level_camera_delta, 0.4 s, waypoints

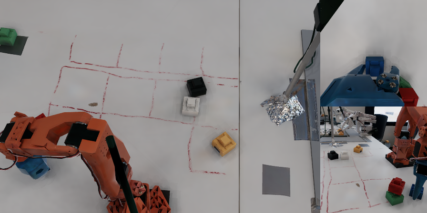R -225 747 279, 1 100 2, -63 -1 78, 45. Camera 763, 0 88 47, 100 0 0

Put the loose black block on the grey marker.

R504469500499498498501
